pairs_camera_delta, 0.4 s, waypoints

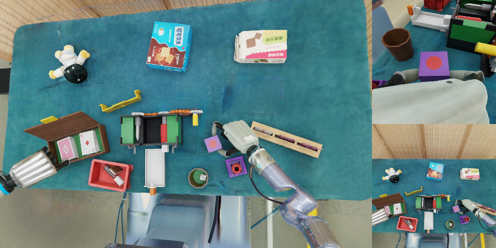R 107 61 830, -65 35 68, -32 -93 17, 45, tips -7 94 121, -20 139 141, -25 92 89, -46 87 89, -60 89 72. L -429 130 824, 21 20 96, 93 -35 -13, 39, tips 26 93 115, 48 135 134, 43 85 81, 56 87 66, 71 88 55. Camera 906, -19 -10 -98

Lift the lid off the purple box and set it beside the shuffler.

R: position x=+0 y=+1 z=+9 rotation rx=-0.1 ry=-0.1 rz=-0.1 grip=-15 thumb thumb_x=+0 thumb_y=+0 thumb_z=+0 middle middle_x=+0 middle_y=+0 middle_z=+0 | L: rotation rx=+0.0 ry=+0.1 rz=+0.0 grip=+6 thumb thumb_x=+0 thumb_y=+0 thumb_z=+0 index index_x=+0 index_y=+0 index_z=+0
